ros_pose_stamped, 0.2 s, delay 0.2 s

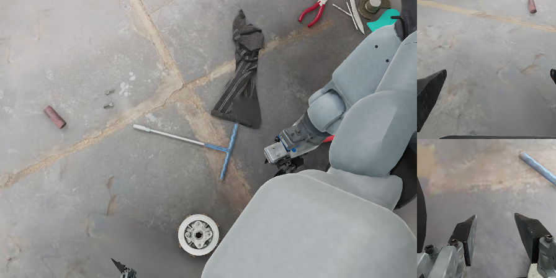R 121 -255 112, 12 41 -91, 91 -41 -7, 43. L 304 211 234, 81 -12 -58, -14 -99 1, 101. Camera 109 41 1453, 14 -19 -97, -81 -59 0
right_pose: {position: {x: 0.1205, y: -0.2554, z: 0.1122}, orientation: {x: -0.825, y: -0.522, z: -0.161, w: 0.144}}
right_gripper: {position: 0.0426}
left_pose: {position: {x: 0.3038, y: 0.2113, z: 0.2344}, orientation: {x: 0.886, y: -0.062, z: 0.458, w: 0.038}}
left_gripper: {position: 0.1014}

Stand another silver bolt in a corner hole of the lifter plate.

right_pose: {position: {x: 0.1037, y: -0.3178, z: 0.1138}, orientation: {x: -0.856, y: -0.501, z: -0.086, w: 0.092}}
right_gripper: {position: 0.0379}
